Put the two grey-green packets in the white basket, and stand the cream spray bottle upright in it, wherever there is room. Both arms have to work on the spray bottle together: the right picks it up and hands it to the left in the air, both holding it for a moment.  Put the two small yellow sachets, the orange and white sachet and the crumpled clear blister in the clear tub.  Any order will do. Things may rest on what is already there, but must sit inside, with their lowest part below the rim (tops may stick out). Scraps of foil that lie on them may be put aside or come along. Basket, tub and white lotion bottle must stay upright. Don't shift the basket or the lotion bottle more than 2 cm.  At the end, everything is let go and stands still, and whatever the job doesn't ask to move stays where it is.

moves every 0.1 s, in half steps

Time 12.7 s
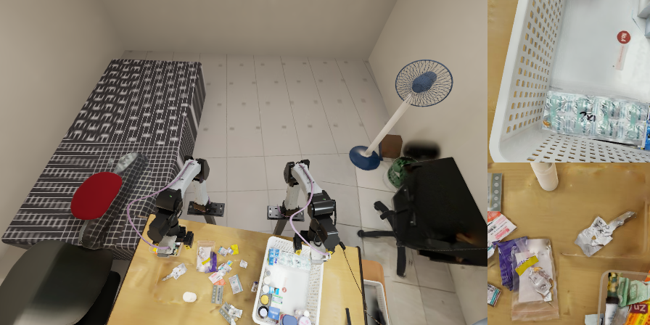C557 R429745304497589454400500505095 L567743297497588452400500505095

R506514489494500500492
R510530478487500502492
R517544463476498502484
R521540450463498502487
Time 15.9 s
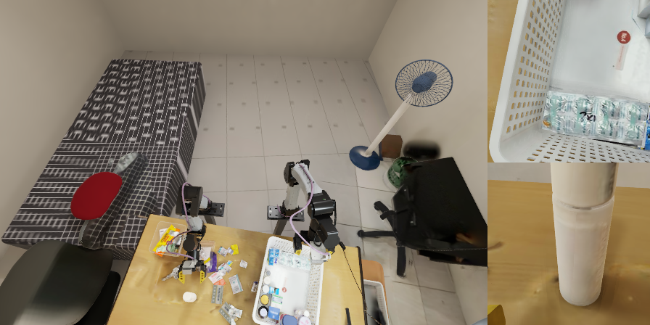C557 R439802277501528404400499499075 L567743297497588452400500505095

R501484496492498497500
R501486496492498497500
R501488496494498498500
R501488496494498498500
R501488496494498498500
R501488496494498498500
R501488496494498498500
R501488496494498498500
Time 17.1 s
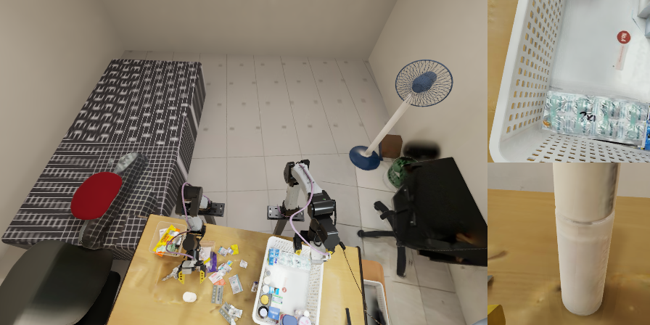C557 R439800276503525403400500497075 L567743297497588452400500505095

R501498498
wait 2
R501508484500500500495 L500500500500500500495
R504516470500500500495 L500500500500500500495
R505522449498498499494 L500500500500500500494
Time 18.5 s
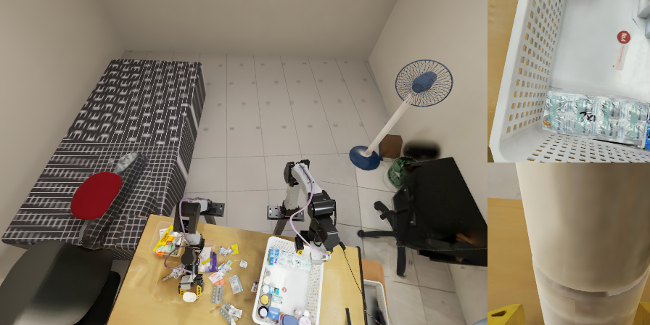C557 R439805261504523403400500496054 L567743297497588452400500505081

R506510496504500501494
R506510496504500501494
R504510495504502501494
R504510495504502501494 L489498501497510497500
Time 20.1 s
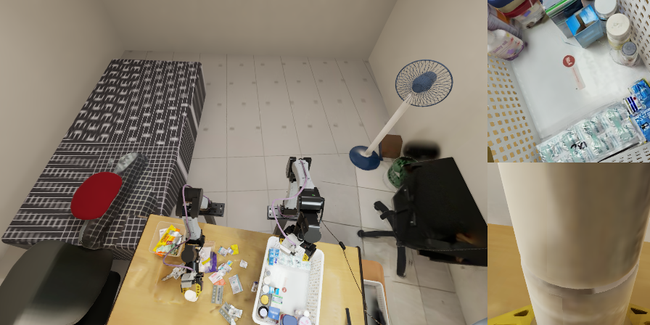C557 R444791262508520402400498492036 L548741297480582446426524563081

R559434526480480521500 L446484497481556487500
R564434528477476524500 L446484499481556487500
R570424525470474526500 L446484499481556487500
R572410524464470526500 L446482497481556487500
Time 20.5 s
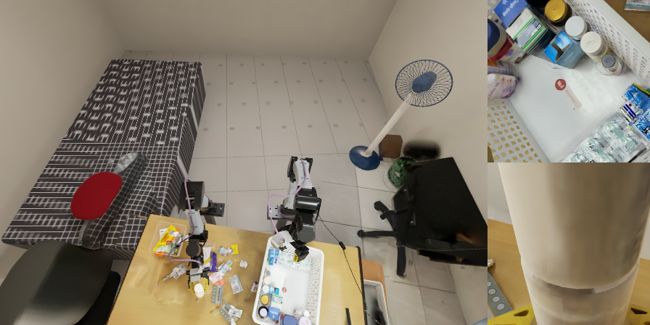C557 R452786266517515403403488481036 L541740298472580448447533578081

R573404527462470525500 L444482496481558487500
R571400528462470525500 L445480494480558489500
R573398529461470523500 L442478495479558489500
R573402529461470523500 L444476496478558490500
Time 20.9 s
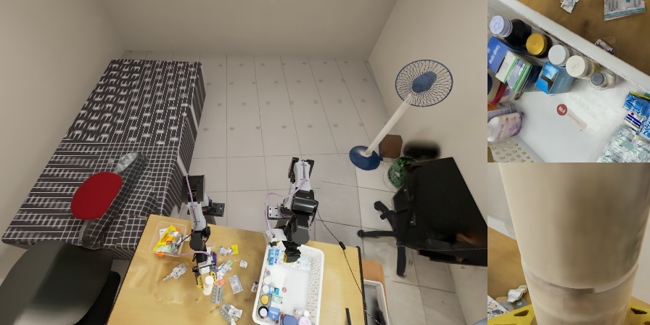C557 R463775269531504405408475469036 L534740298465580451472541587081

R572408531463472523500 L442474497478558490500
R571408532465472524500 L444474496478556490500
R571404532465472524500 L441476499480556489500
R569406532465472522500 L442478502480556489500
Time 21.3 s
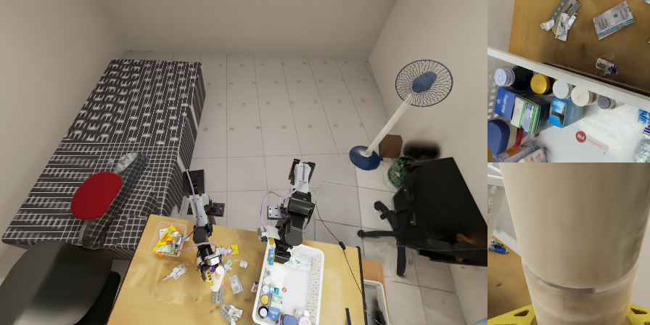C557 R473765274545495411417461460036 L527738297458579455499549587081

R569408527467474523500 L444480504482558490500
R569408527467474523500 L447484507485558489500
R569408527468474521500 L446486509485558489500
R571424532473472518500 L446488511487558487500
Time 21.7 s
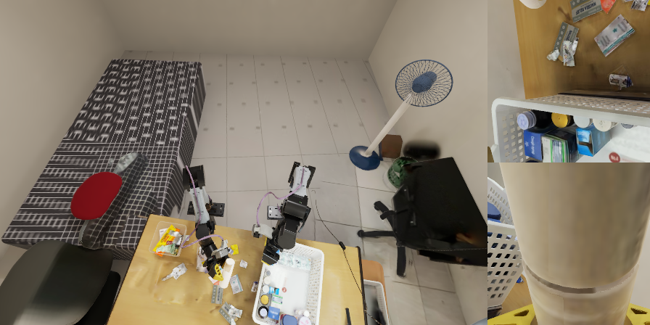C557 R483755277558489419427448455036 L519736296453579460525556579081

R571442534480474516500 L449488514489554488500
R556460529485480514500 L461490514492542493500
R547476524492484510500 L469494517494536494500
R538482519496488507500 L475494517496532494500
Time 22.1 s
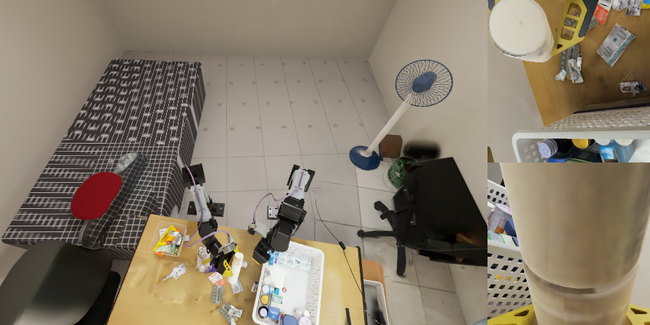C557 R492754281567491426436443449036 L514735296450579465543558569081

R536484518497490503500 L472492514497530497500
R532480517496492501500 L475494513499526497500
R527478515494494500500 L478498514501522498500
R518478510494496500500 L482498515503518499500
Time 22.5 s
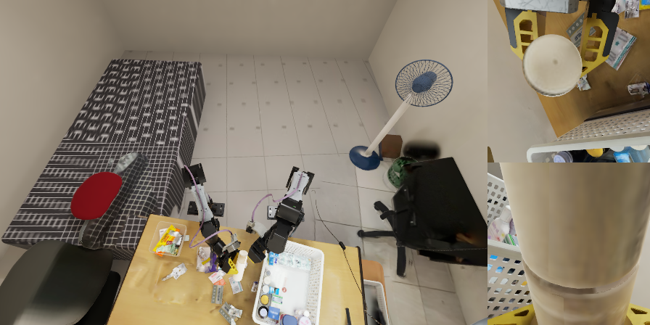C557 R496755284571493430439443445036 L511734296449580468552558563081

R514480509496496501500 L485496514502516501500
R514484509 L483496513502516501500
R518484510496496501500 L483496513502516501500
R521486511496494501500 L481496513502516501500
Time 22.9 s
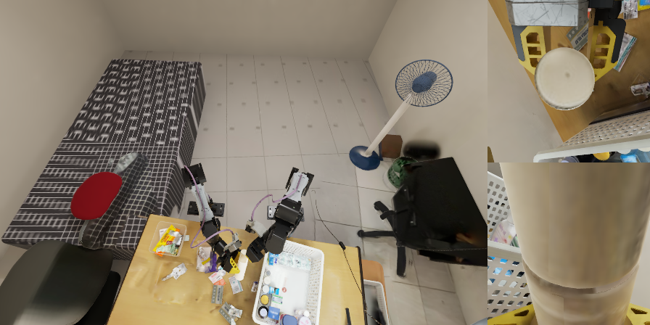C557 R498755285572494431440443443036 L510734296449581470556558559081

R516486510 L483496513502514501500
R511486506 L487498513504512501500
R509486505 L489498513504508501500
R507486504 L492498512505506504500
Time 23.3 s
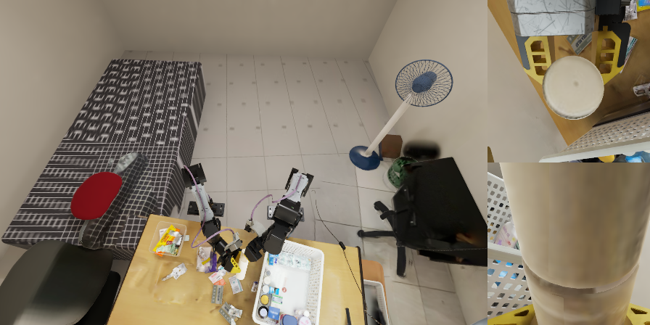C557 R499755285573494432441443443036 L509734296449581470559558557081

R507486504 L492498512505506504500
R507486504 L492498512505506504500
R507486504 L492498510505506504500
R507486504 L492498510505506504500
R506486502 L492498510505506504500
R502486501 L492498510505504504500
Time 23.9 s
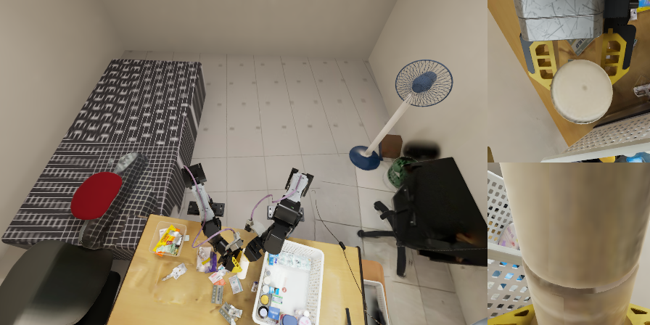C557 R500756286574494432442443442036 L509734296449581471559558556081

R500484500 L492498510505504504500
R500484500 L492498510505504504500
R500484500 L492498510505504504500
R500484500 L492498510505504504500
R500484500 L485510506505504504495
R500484500 L481522500505504504495
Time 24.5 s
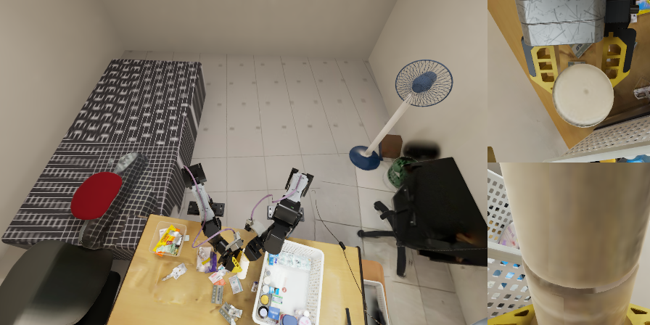C557 R500756286574494433442443442036 L508734297448581472559558556078

R500484500 L473540493504504501494
R500484500 L469548485503502503494
R500484500 L472536484499500504494
R500484500 L477526482496498505494
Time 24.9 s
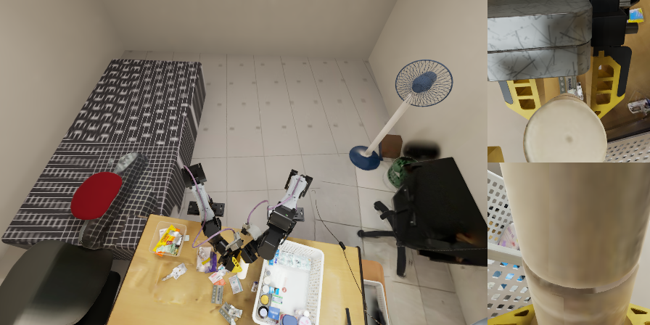C557 R500756286574494433442443442036 L505742296449583477561554557071

R498486499 L479518482496498505494
R498490499 L482516485496498505494
R498496499 L484514486496498505494
L487516489499496504494
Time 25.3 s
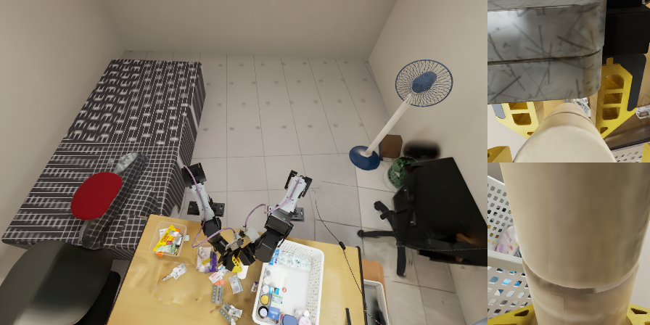C557 R500754286574493433442442443036 L502745294447582476561556556062

L488510492499496504494
L490510492499496504494
L491512490497498503494
L491516490497498501494
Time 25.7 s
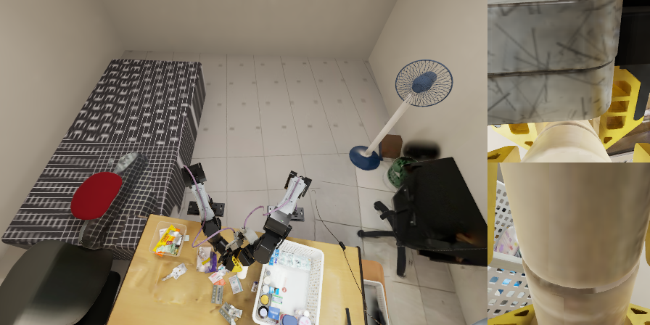C557 R500754286574493433442442443036 L501748294447581476560556556054

L492510493497498501494
L496504494497498501494
L497502495499496502494
L499502496499496502494
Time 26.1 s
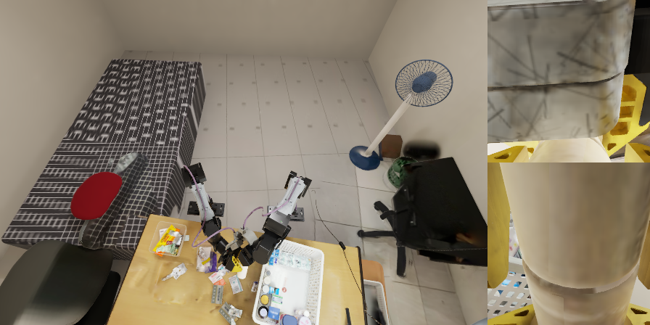C557 R500754286574493433442442443036 L500748293447581475560557556045

L499504497500496500494
L499504497500496500494
L501504498500496500494
L501504498500496500494
